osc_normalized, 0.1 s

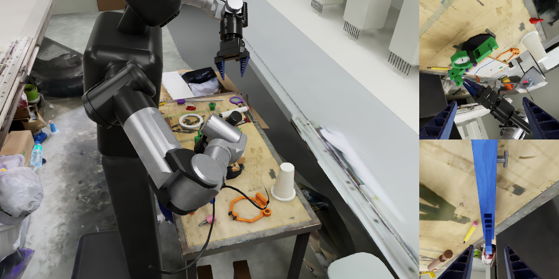R 141 -79 69, -32 39 -86, -76 -65 0, 35. L 347 248 239, -5 -72 -69, 86 -38 34, 74. Camera 113 -981 905, 9 78 -62, 99 -12 0

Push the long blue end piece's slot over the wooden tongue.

[-0.011, 0.021, -0.058, -0.001, -0.002, -0.008, 0.33, 0.003, 0.004, -0.001, 0.006, -0.005, 0.001, -0.45]
